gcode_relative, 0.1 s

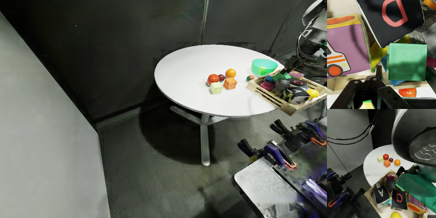R 468 -362 112, 12 23 -97, -5 97 22, 67. Camera 153 539 556, 65 -25 -72, -43 -90 -7

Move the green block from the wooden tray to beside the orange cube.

G91 G1 X0.5 Y0.8 Z-2.9 A0.0 B0.0 C0.0 S67.7
